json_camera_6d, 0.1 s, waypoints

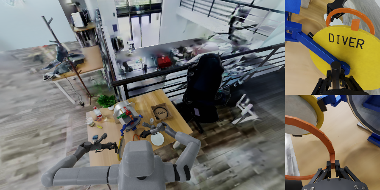R -22 444 1165, -83 46 32, 6 -49 87, 9. L -266 502 1068, 88 15 45, 40 25 -88, 20. Camera 1292, -1 -65 -76
{"right": {"position": [-0.022, 0.444, 1.165], "rotation": [-0.560, -0.736, -0.380, 0.061, -0.494, 0.867], "gripper": 0.009}, "left": {"position": [-0.266, 0.502, 1.068], "rotation": [0.243, -0.956, -0.163, 0.403, 0.253, -0.880], "gripper": 0.020}}

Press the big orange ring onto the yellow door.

{"right": {"position": [-0.052, 0.466, 1.160], "rotation": [-0.460, -0.809, -0.365, 0.062, -0.440, 0.896], "gripper": 0.000}, "left": {"position": [-0.266, 0.502, 1.068], "rotation": [0.235, -0.958, -0.163, 0.409, 0.250, -0.877], "gripper": 0.000}}
